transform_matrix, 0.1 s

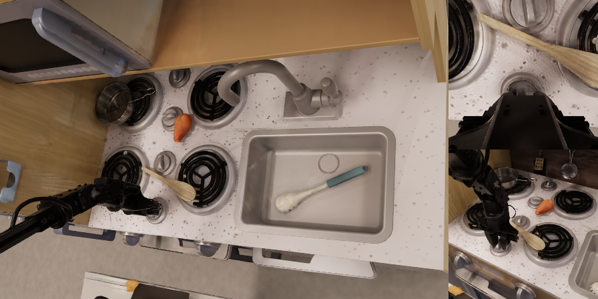R 214 44 95, 1 0 -100, 4 -100 0, 24. Camera 139 -503 767, 24 49 -84, 11 -87 -48
matrix: 0.999 0.041 0.011 0.214 0.041 -0.999 0.005 0.044 0.011 -0.004 -1.000 0.095; gripper: 0.024

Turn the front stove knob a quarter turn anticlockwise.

matrix: 0.999 0.048 0.009 0.215 0.048 -0.999 0.005 0.047 0.010 -0.005 -1.000 0.092; gripper: 0.000
